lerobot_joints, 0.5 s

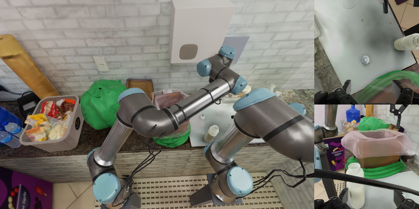R joints 21 -89 120 -63 -60 19, 323 -406 192, 21 86 -47, 97 -25 -2, 87. L joints 29 -51 45 -83 -90 -125, 486 -282 286, 1 0 -100, -90 44 -1, 78. Camera -116 73 967, 62 -2 -78, -4 -100 -1
{"right_j1.pos": 21.0, "right_j2.pos": -89.4, "right_j3.pos": 119.5, "right_j4.pos": -63.4, "right_j5.pos": -59.9, "right_j6.pos": 19.3, "right_grip.pos": 99, "left_j1.pos": 29.3, "left_j2.pos": -51.3, "left_j3.pos": 44.8, "left_j4.pos": -83.5, "left_j5.pos": -89.6, "left_j6.pos": -124.8, "left_grip.pos": 89}

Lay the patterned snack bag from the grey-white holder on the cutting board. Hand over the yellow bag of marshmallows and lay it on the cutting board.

{"right_j1.pos": 31.6, "right_j2.pos": -92.8, "right_j3.pos": 106.4, "right_j4.pos": -73.4, "right_j5.pos": -60.4, "right_j6.pos": 23.1, "right_grip.pos": 100, "left_j1.pos": 35.6, "left_j2.pos": -76.2, "left_j3.pos": 73.7, "left_j4.pos": -87.7, "left_j5.pos": -89.7, "left_j6.pos": -93.6, "left_grip.pos": 99}
